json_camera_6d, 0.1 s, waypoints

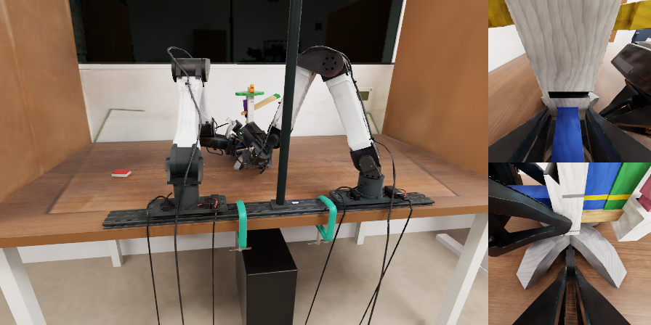R 35 5 996, -15 24 96, 99 -5 16, 11. L 14 -61 1034, 95 16 27, 19 37 -91, 44. Camera 378, 0 -93 -36
{"right": {"position": [0.035, 0.005, 0.996], "rotation": [-0.084, -0.970, 0.226, 0.985, -0.048, 0.163], "gripper": 0.011}, "left": {"position": [0.014, -0.061, 1.034], "rotation": [0.241, -0.917, -0.318, 0.193, 0.367, -0.910], "gripper": 0.044}}

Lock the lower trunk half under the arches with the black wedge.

{"right": {"position": [0.030, -0.017, 1.003], "rotation": [-0.012, -0.988, 0.155, 0.990, 0.010, 0.140], "gripper": 0.007}, "left": {"position": [0.024, -0.041, 1.014], "rotation": [0.168, -0.965, -0.202, 0.132, 0.225, -0.965], "gripper": 0.032}}
